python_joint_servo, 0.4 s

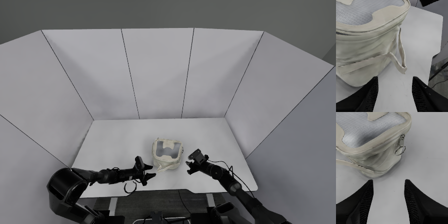R joints 16 61 -24 40 18 -54, 247 -187 153, 59 40 -70, 58 -81 3, 41. L joints -30 94 -22 54 -45 -30, 215 38 98, 28 -82 -50, -90 -40 17, 46. Camera -89 -34 904, 70 -3 -71, -3 -100 1
right.servo_j([0.287, 1.072, -0.424, 0.691, 0.320, -0.949])
right.gripper.move(0.041)
left.servo_j([-0.519, 1.638, -0.384, 0.945, -0.782, -0.531])
left.gripper.move(0.046)

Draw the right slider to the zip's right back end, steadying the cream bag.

right.servo_j([0.126, 1.216, -0.548, 0.785, 0.536, -1.393])
right.gripper.move(0.037)
left.servo_j([-0.508, 1.625, -0.385, 0.965, -0.793, -0.550])
